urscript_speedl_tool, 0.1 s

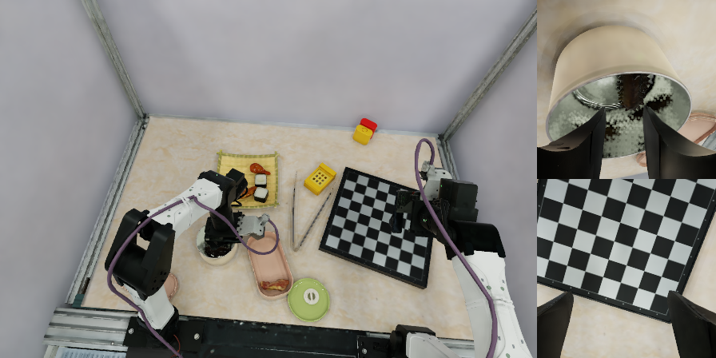R 379 739 340, 4 77 64, 100 1 -6, 86. L -131 882 336, 8 97 -21, -6 -21 -98, 34. Camera 943, 2 85 53, 100 -2 0

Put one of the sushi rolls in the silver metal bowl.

speedl(in_tool([0.000, 0.000, 0.000, 0.00, 0.00, 0.00]), a=5) # right
rq_move(0) # right
speedl(in_tool([0.059, -0.061, -0.153, 0.24, 0.02, -0.55]), a=5) # left
rq_move(141) # left
